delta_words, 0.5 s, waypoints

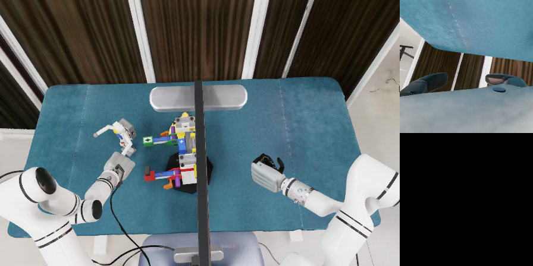R 224 980 452, 29 60 74, -95 24 19, 51, tips -12 91 129, -26 132 150, -24 69 86, -40 74 74, -55 78 62. L -282 1069 412, -21 97 -12, 37 20 91, 15, tips -13 98 115, 3 115 148, 10 72 83, 28 75 80, 45 79 71. Camera 1238, -1 87 49, 100 1 0

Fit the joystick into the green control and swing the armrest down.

R tipaway 0 open 4t500500500 L right 51 up 38 away 98 tipnear 17 cw 6 tipright 17 close 15t500500500i500500500
